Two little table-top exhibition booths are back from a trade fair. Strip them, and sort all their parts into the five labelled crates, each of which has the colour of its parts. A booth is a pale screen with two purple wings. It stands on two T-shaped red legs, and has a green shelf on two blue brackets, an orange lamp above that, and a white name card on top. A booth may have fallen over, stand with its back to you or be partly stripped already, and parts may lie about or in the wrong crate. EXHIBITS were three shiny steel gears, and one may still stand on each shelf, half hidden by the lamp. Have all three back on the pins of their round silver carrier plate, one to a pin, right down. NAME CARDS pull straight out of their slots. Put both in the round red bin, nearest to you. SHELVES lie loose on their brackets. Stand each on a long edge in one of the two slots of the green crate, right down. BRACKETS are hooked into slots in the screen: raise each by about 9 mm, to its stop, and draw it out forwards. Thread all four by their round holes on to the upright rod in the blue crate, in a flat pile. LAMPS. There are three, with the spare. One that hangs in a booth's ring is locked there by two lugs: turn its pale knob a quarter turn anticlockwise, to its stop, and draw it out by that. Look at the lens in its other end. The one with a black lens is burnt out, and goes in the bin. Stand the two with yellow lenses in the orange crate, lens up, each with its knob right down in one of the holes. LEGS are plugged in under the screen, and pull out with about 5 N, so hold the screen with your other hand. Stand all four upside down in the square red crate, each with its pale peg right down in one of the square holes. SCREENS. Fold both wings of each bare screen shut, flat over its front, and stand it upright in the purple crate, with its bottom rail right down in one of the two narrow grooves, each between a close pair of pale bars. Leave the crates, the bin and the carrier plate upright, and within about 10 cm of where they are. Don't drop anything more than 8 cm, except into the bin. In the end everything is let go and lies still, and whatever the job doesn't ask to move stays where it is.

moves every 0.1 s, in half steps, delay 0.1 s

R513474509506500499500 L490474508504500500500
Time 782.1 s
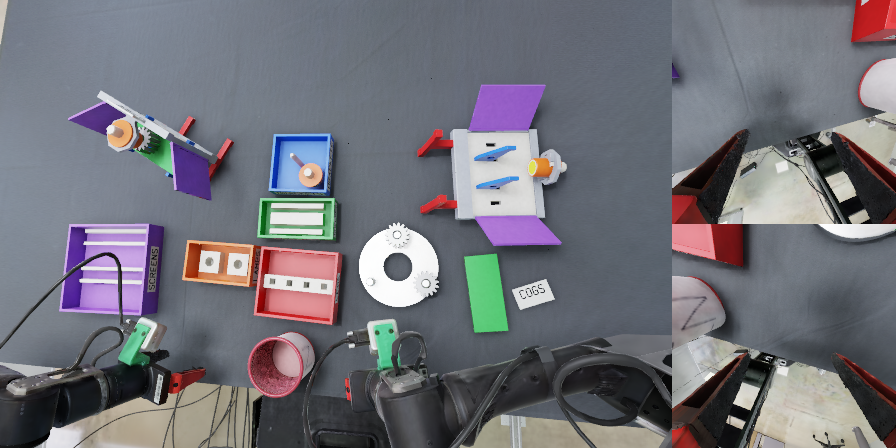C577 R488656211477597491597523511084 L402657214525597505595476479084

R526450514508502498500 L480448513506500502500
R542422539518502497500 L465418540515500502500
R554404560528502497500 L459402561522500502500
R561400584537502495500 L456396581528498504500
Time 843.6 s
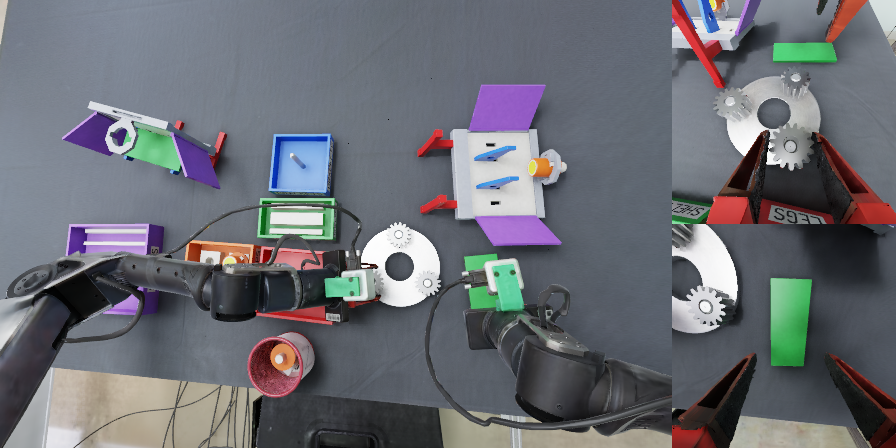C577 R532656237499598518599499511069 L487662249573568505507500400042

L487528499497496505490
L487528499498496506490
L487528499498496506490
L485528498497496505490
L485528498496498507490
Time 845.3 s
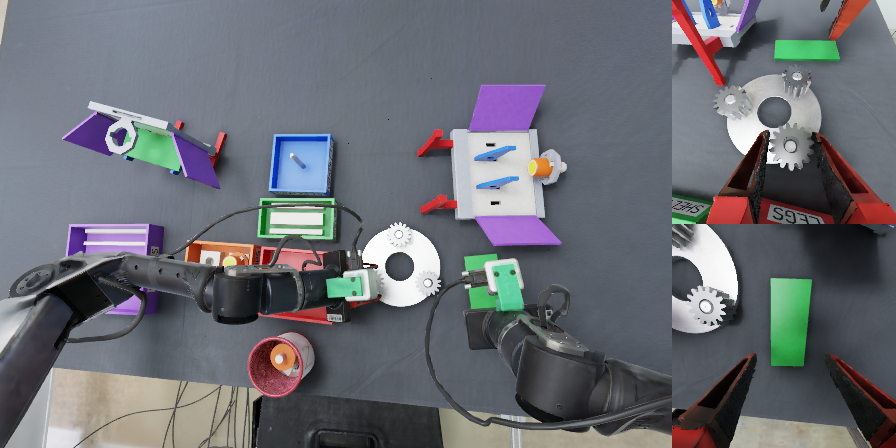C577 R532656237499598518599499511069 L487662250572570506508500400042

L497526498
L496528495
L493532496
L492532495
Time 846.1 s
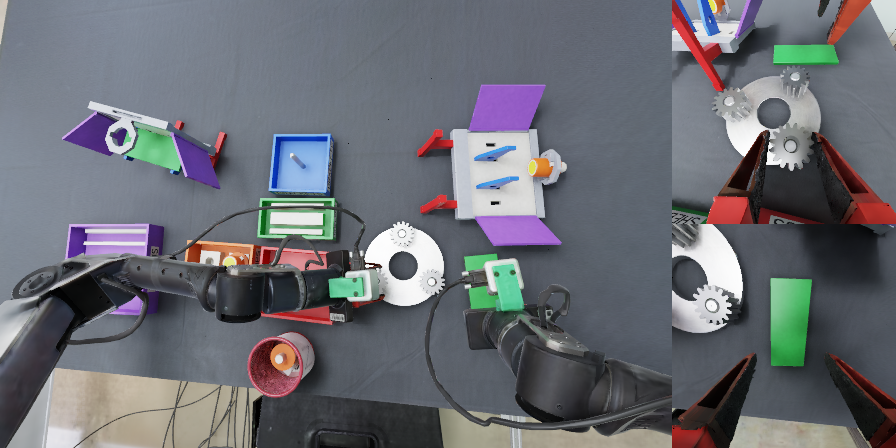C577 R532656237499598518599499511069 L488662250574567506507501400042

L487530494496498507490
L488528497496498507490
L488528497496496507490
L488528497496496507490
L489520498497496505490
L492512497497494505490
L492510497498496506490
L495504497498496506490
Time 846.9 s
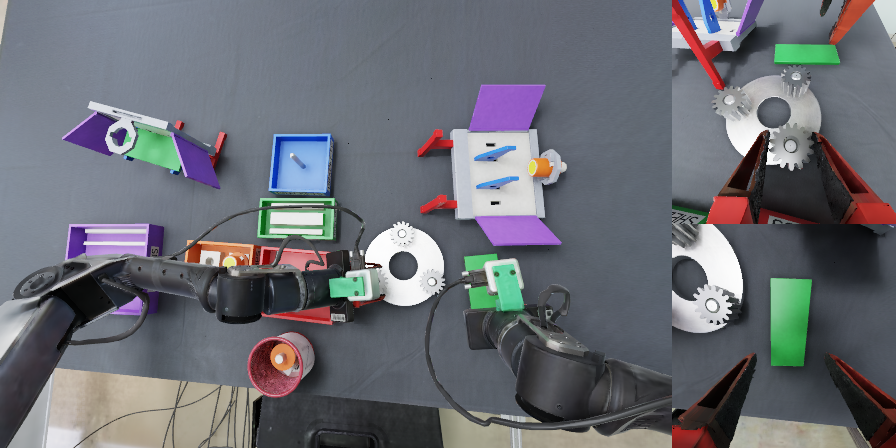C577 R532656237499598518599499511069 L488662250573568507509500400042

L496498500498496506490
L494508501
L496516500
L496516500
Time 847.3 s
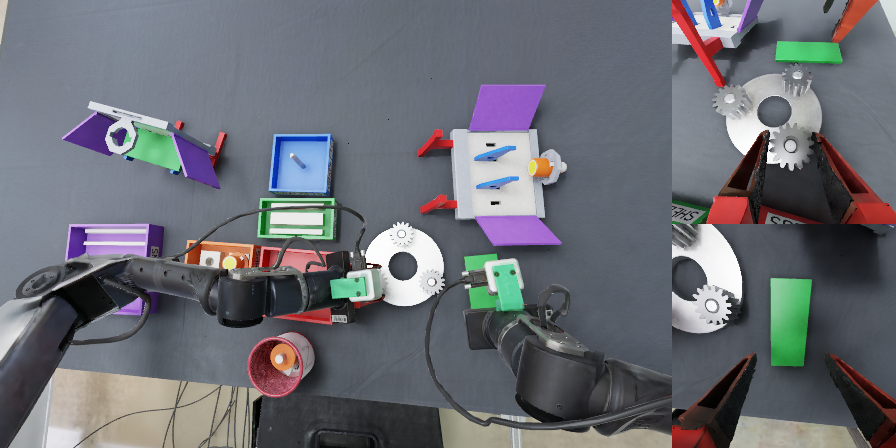C577 R532656237499598518599499511069 L488662250572569508511500401042

L497516498
L496518500
L496522500
L496526500
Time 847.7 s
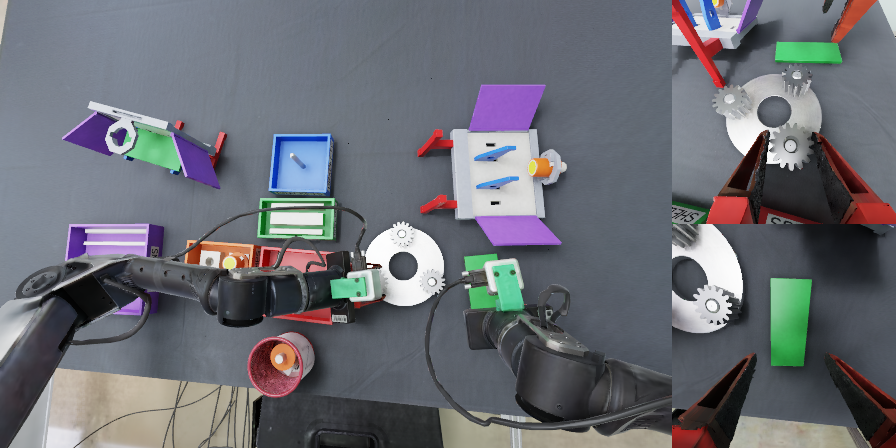C577 R532656237499598518599499511069 L489662250573568508510501400042

L494530498
L492530497
L490528496497496505490
L490526496497496505490
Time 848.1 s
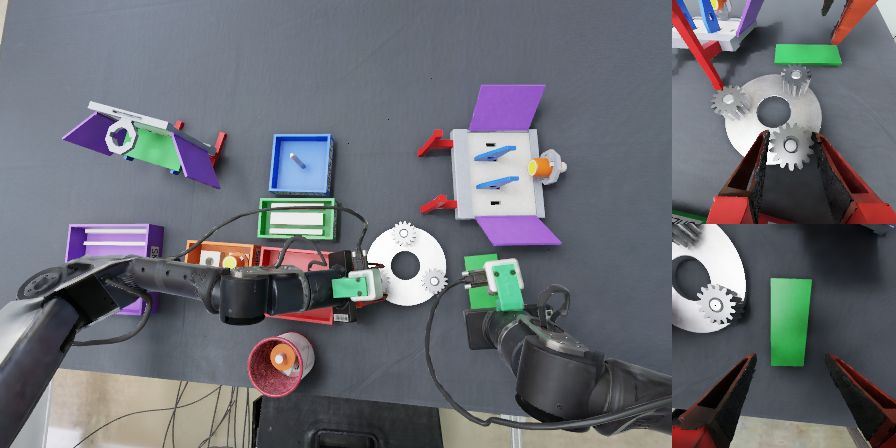C577 R532656237499598518599499511069 L489663250573568508510501400042

L490526496497498505490
L490526496497498505490
L489526498497496505490
L489524498497496505490
L489524495497498505490
L489524495497498505490
L489524498497496505490
L492514497497496505490
L494508498498496506490
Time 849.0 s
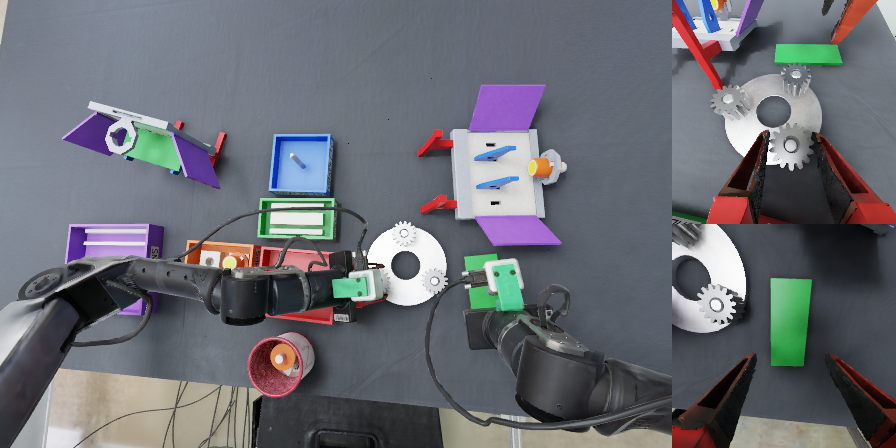C577 R532656237499598518599499511069 L489663250573567508510501400042

L494508498498496506490
L497502498
L498496499
L497502498
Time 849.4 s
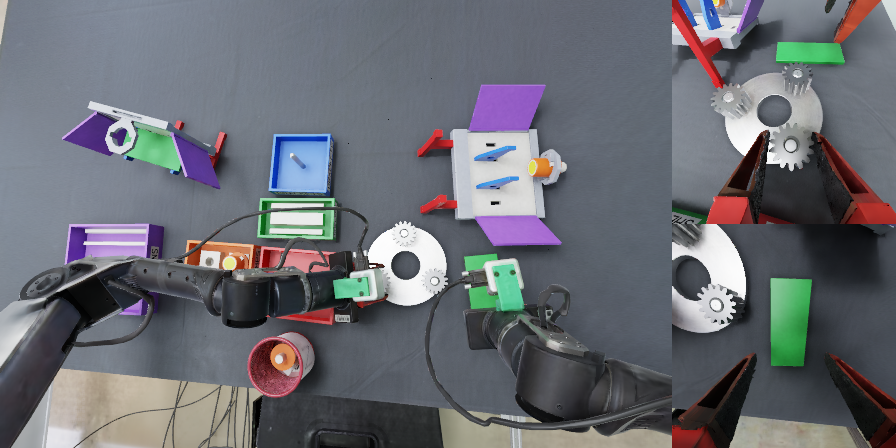C577 R532656237499598518599499511069 L489663250572569509512501401042

L496510500
L496510500
L497512498
L497516498
L497520498
L496524500
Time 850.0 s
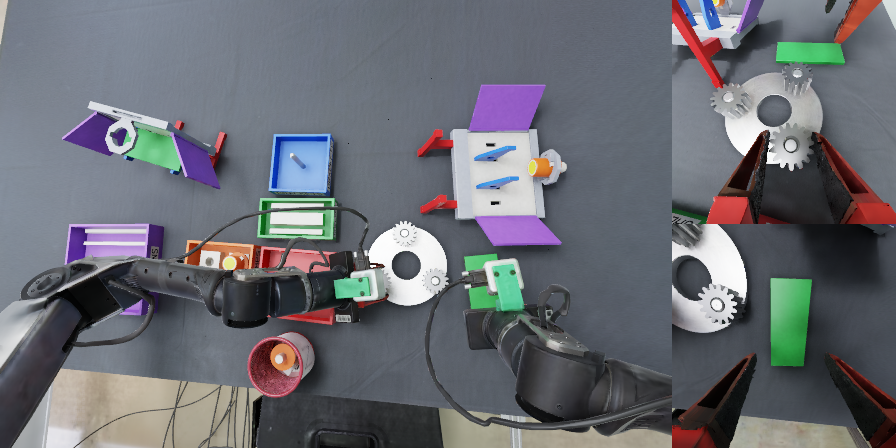C577 R532656237499598518599499511069 L490663250572568509511501401042

L494522498
L492520497
L492512497
L491512499
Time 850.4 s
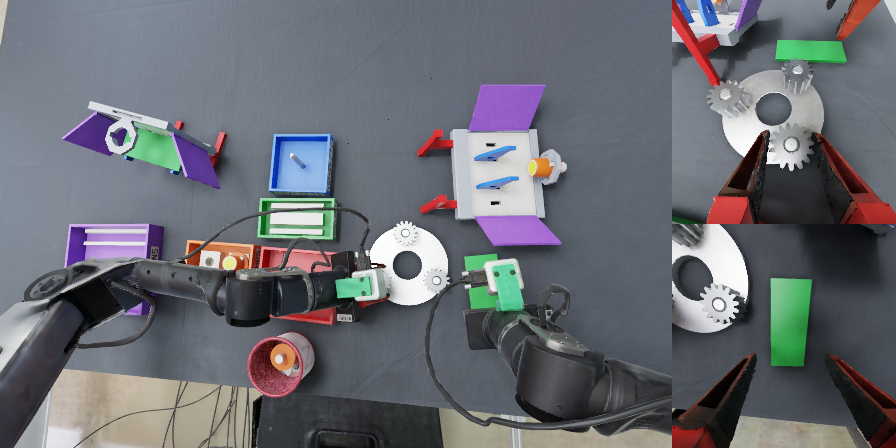C577 R532656237499598518599499511069 L490665250572569509512500401042

L494512498
L495510497
L494510498
L494510498
L497506498
L497500498499496502490
L498498499
L499496497
L498500499499498502490
L498506499
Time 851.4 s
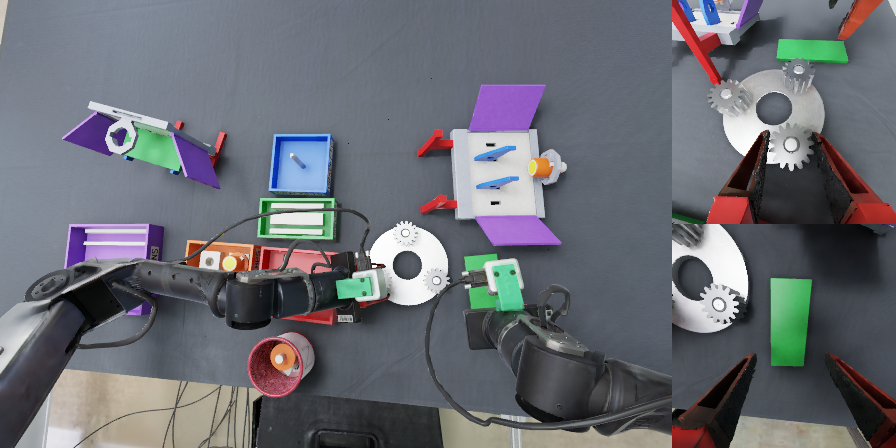C577 R532656237499598518599499511069 L490665250572569510513501401042

L498508499
L497510498
L497512498
L497512498
L496512500
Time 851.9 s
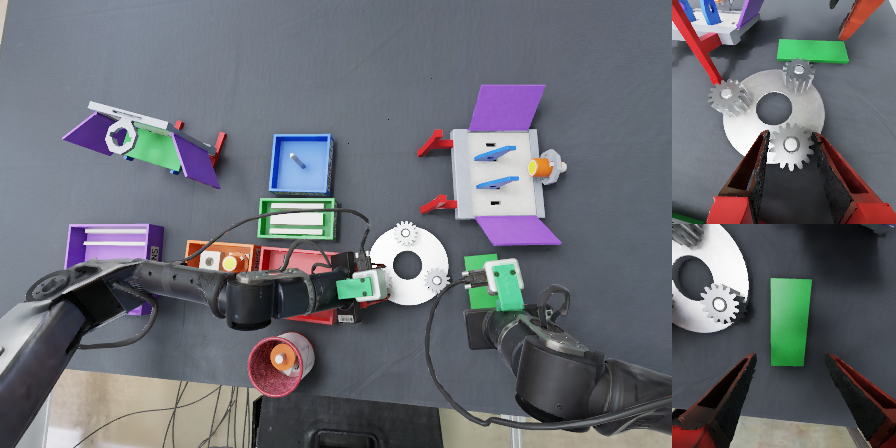C577 R532656237499598518599499511069 L490665250572569510513501401042

L496512500
L496512500
L496512500
L496512500
L494512498
L496512500
L493498500
L487484501497498505490
L493468500
L498458499502502501490
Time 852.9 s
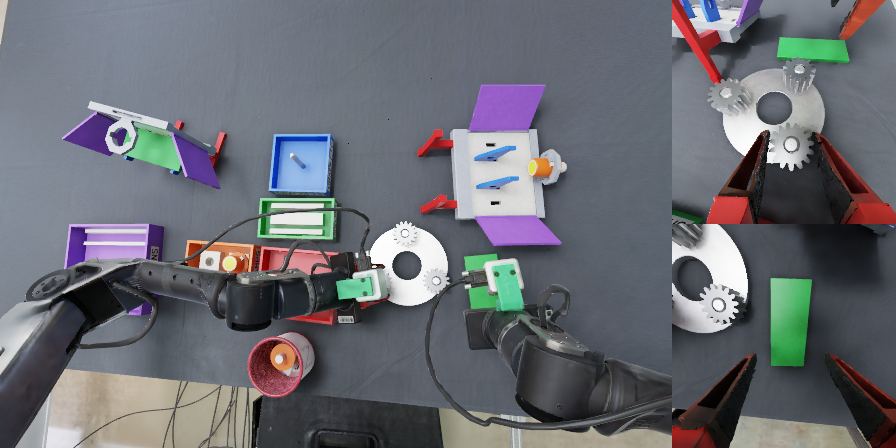C577 R532656237499598518599499511069 L489665249569572510515499401042

L507458500510502499490
L513460501518502502490
L517468496519502503490
L518470495519504503490
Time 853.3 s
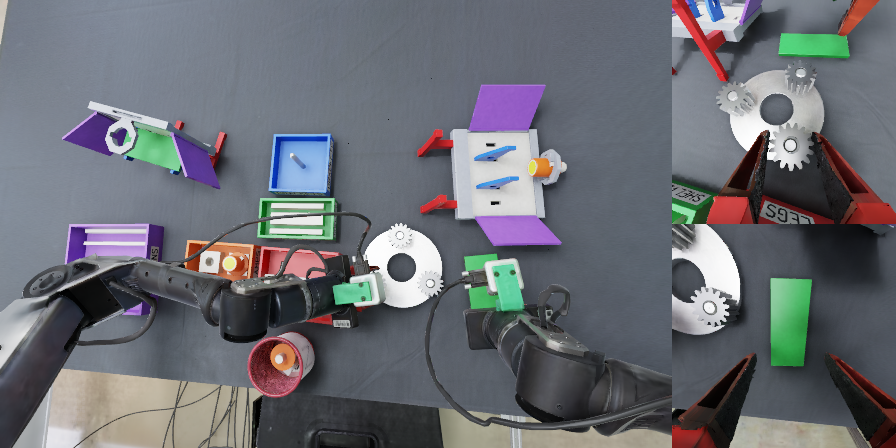C577 R532656237499598518599499511069 L487661249564575516516507401042

L517476496512504500490
L517480496505502496490
L515480498503504495490
L515480498503504495490
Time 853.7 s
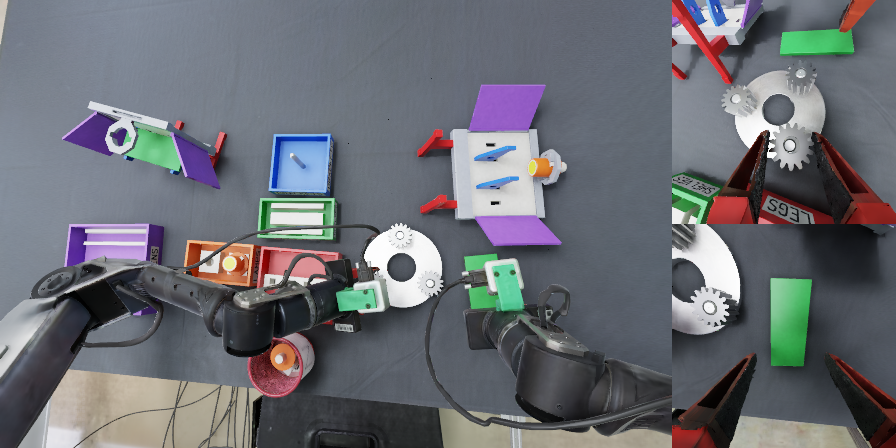C577 R532656237499598518599499511069 L488661249562576519516511402042

L515480498503504495490
L515480498503504492490
L514482497502502494490
L511486498
L506490502
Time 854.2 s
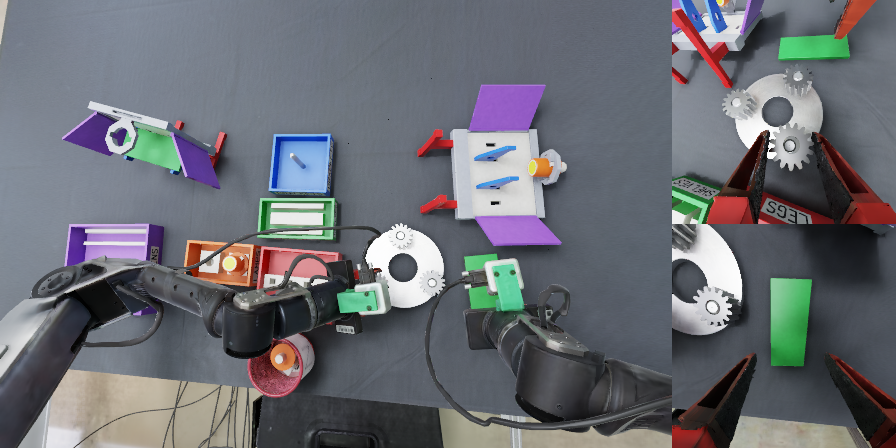C577 R532656237499598518599499511069 L489659248564575518515511402042

L503494502
L495502504
L493506503
L493506503
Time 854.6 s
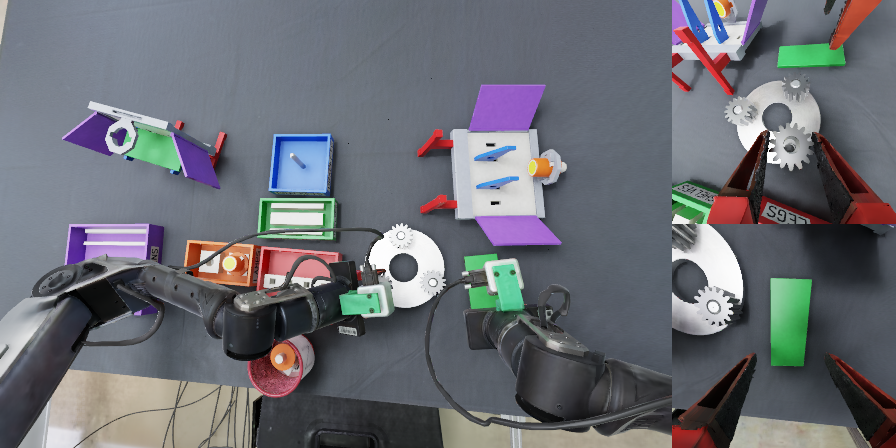C577 R532656237499598518599499511069 L490658248565574518514512402042

L493506503
L494504501
L497504501
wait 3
L491504499502498501490
L485504498502496501490
L486502496
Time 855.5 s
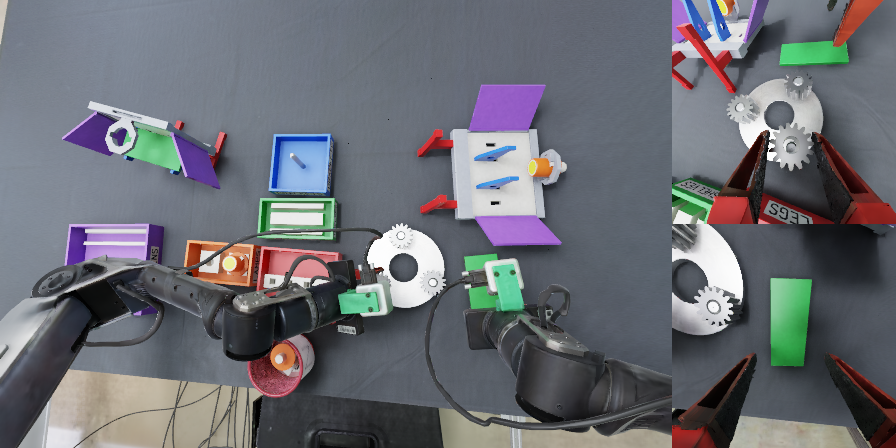C577 R532656237499598518599499511069 L488658249564574521516513402042

L492506497
L498510499
L500510500
L498508499
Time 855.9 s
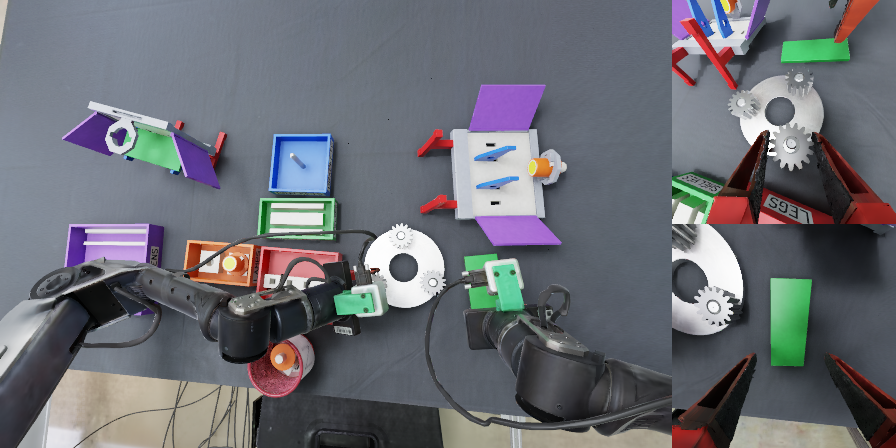C577 R532656237499598518599499511069 L488659248565573520516513402042

L497506501
L495504504
L494504506
L493506507
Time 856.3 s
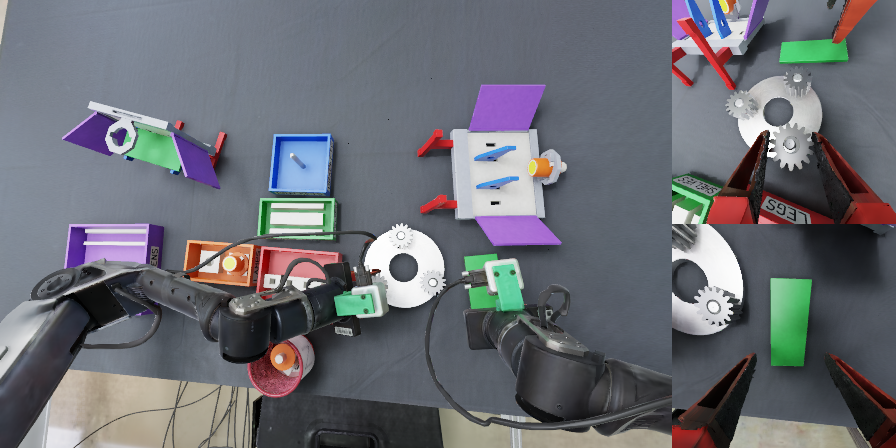C577 R532656237499598518599499511069 L488659248565573520516513402042

L494510506497498501490
L493512503493498500490
L493514503489498498490
L493514503486500496490
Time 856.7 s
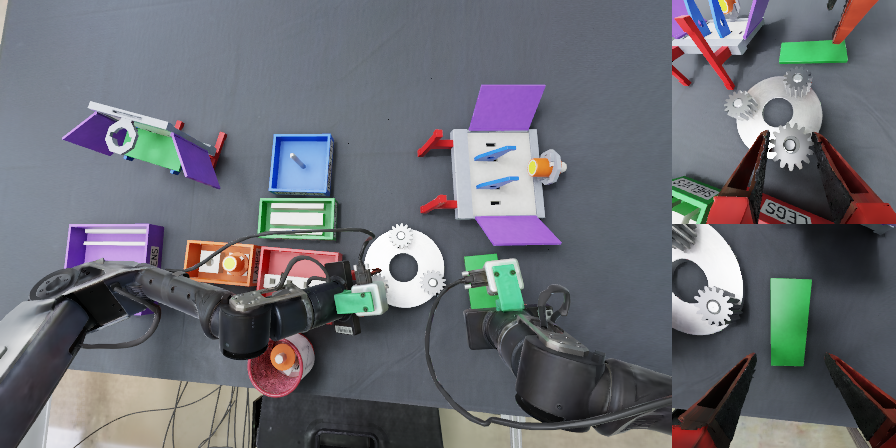C577 R532656237499598518599499511070 L488660248567572518516509402042

L493514503487500494490
L493512503487500494490
L492516505492498497490
L495516504
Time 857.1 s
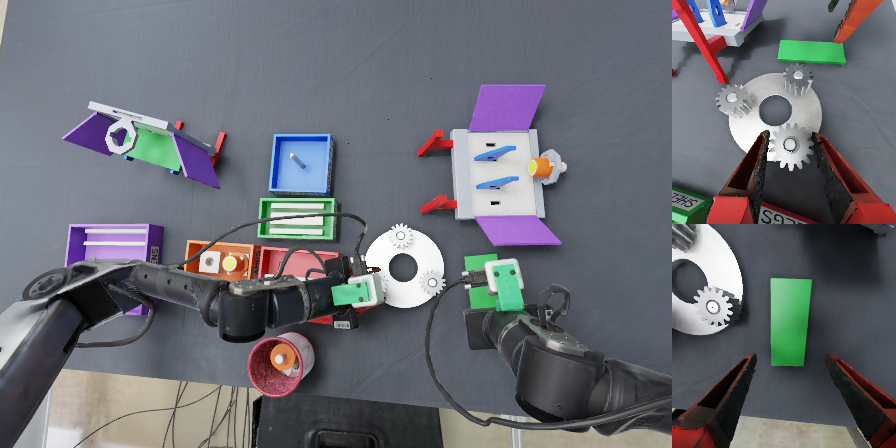C577 R532656237499598518599499511070 L488662249570571512517501401042

L494518501
L496516500
L497516501
L496516502
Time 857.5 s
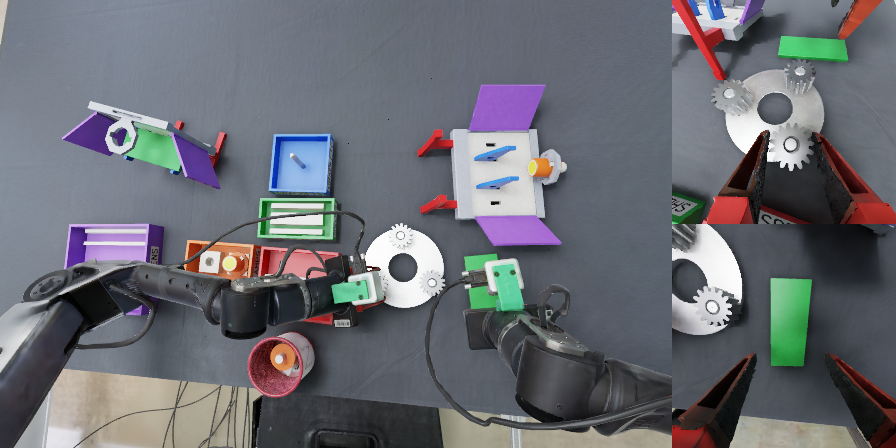C577 R532656237499598518599499511070 L488664249570571512517500401042

L497512501
L497506501
L497506501
L497506501
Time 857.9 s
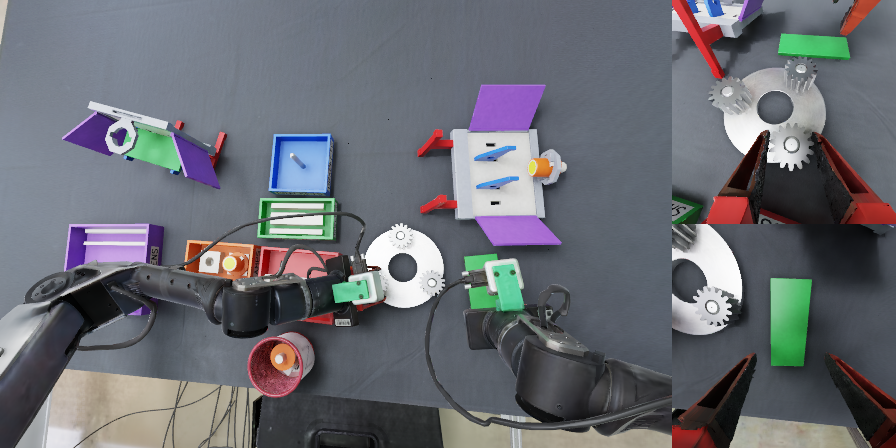C577 R532656237499598518599499511070 L488665249570570512517500401042

L497506501
L497506501
L497506501
L497506501
L497506501
L498504499
L498504499
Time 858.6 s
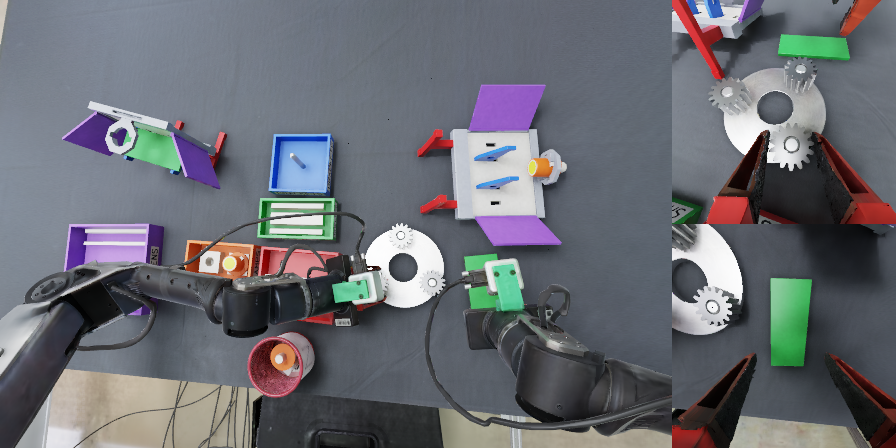C577 R532657237499598518599499511070 L488665249570570512516500401042

R497520501499502502500 L498504499499500502514
R496540502 L498504499499500502507
R496556502 L485488498
R492560502 L478462490
R490550501 L467456493
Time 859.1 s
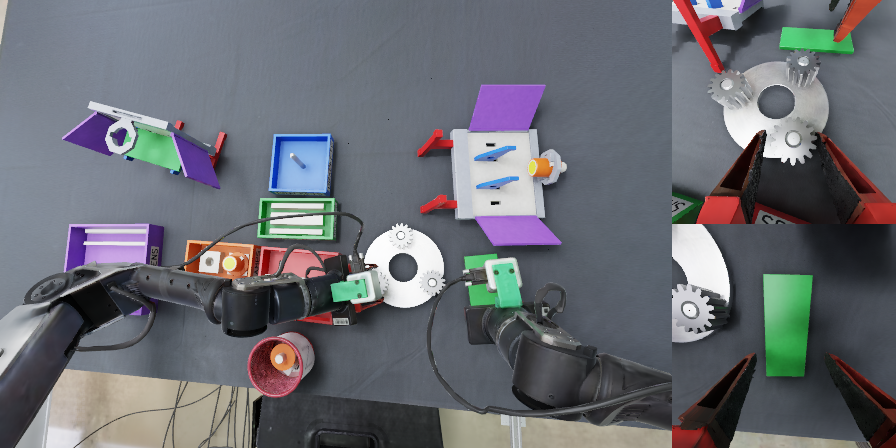C577 R533666238499598518600499509070 L485663247569571512517500401048

R490538501 L464456501
R492520502 L476472504
R494510501 L491486504
R494506501499498502476 L499494502
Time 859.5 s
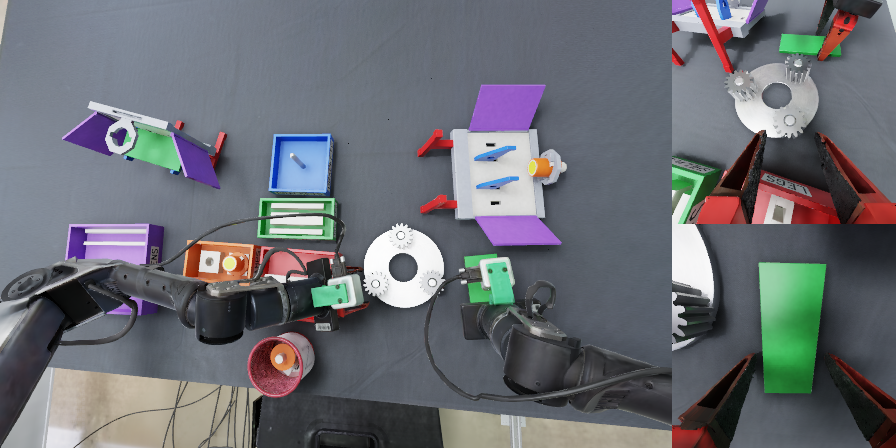C577 R532668238499598517600499509070 L481660248569571512517500401048

R494506501499498502476 L500492500
R500504500498500499486 L500492500
R504504500499500497494 L502492501
R503504502499500497494 L501494503
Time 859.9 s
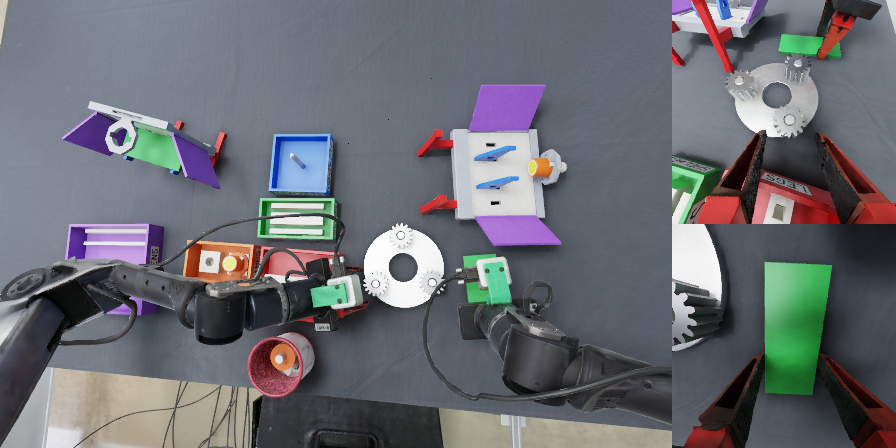C577 R531669238497598517599501510053 L481660248569571512517500401048

R504504500498500499494
R504504500498500499504
R503504502
R503504502
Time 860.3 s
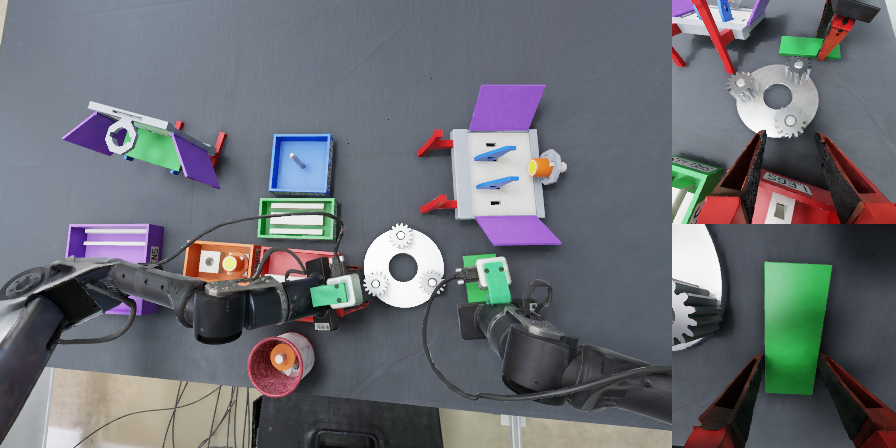C577 R531669238497598517599501511053 L481659248569571512517501401048

R504504500
R504504500
R503504502
R504504500
R504504500
R503482502 L491478499513512501473
R505460503 L483456501528524504473
R486436508496494507500 L470428502546536506485
R470420514493488515500 L463412502555544507500
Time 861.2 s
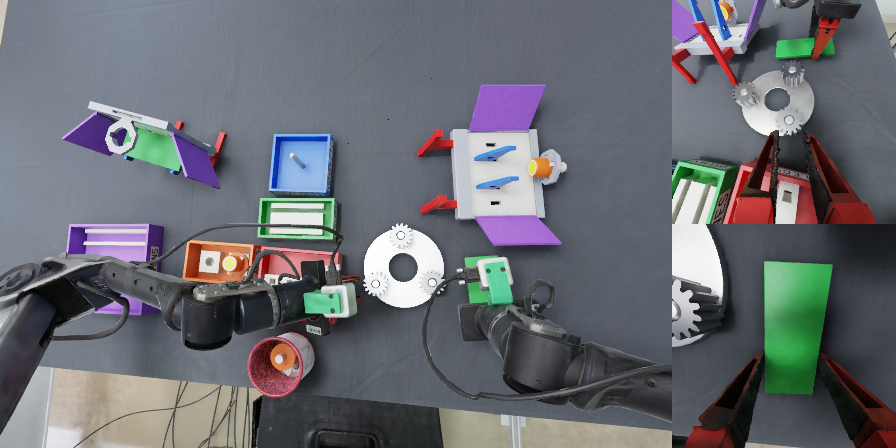C577 R530664237496599512599502512053 L478651247569571514500518402022

R447422528485478524500 L462406504558548509500
R427430536477470533500 L461406509561548508500
R416438546474470538500 L486440510544534505500
R403442548473466539500 L509476513527520503500
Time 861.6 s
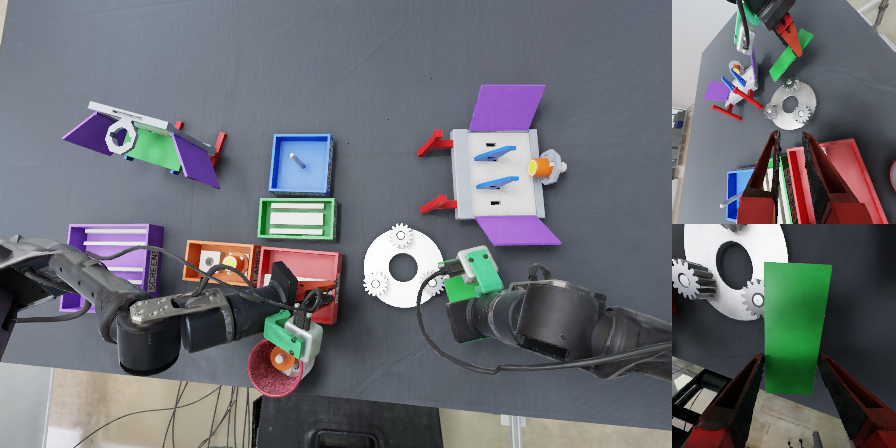C577 R517650239473595486591530529053 L472634248572567519468555423022

R397450543469462542500 L513498509513508501500
R390456539465460544500 L510500499
R389466533465460544500 L506500499
R388476526463460543500 L504500498
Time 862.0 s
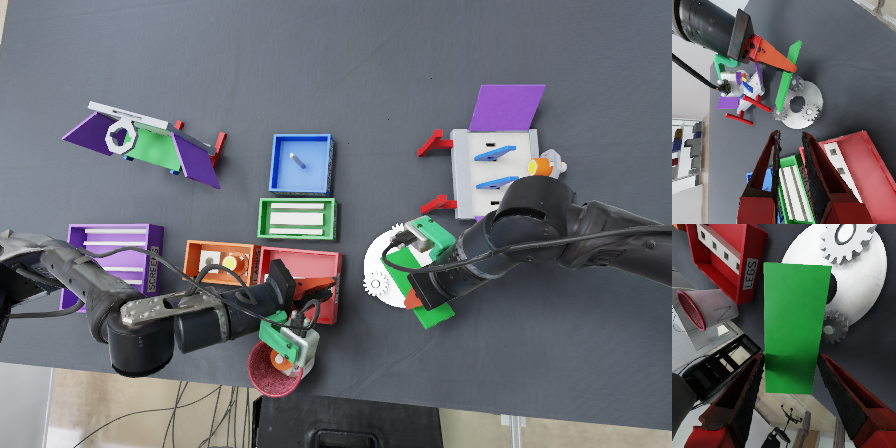C577 R501643244456579457570560538053 L473633248572567519467558425022

R407484519470468533500 L504500498
R422490514477474525500 L506500499
R453496503487484513500 L504502498
R476500501495494504500
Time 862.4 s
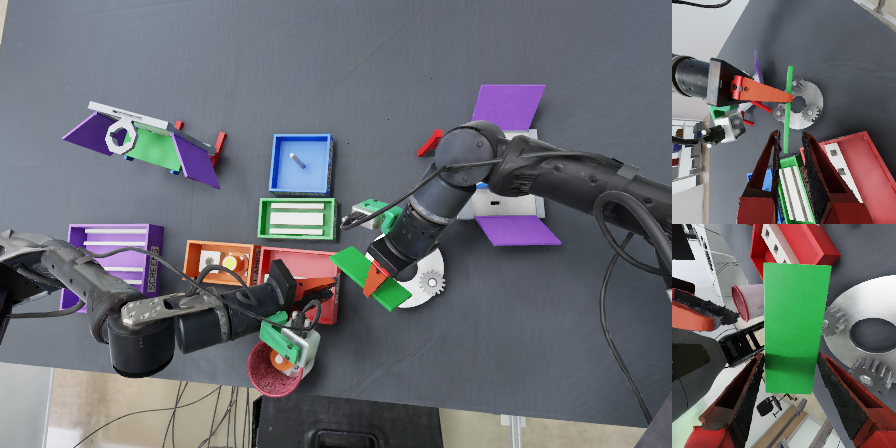C577 R488641248452562437551577537053 L473633248572567520466558426022

R490498496
R497496498
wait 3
L511514505
L522528507499500502500
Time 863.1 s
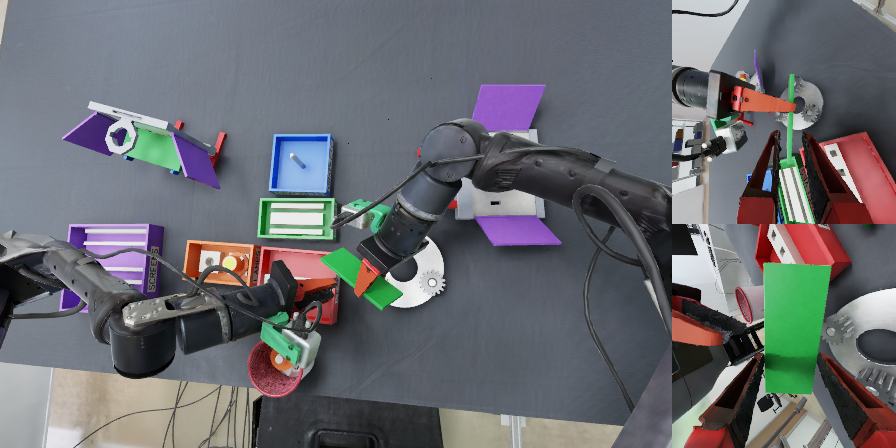C577 R487641248453561436550578537053 L474636249571567520466558426022

L532536506
L538534503
L534526503
L526518500
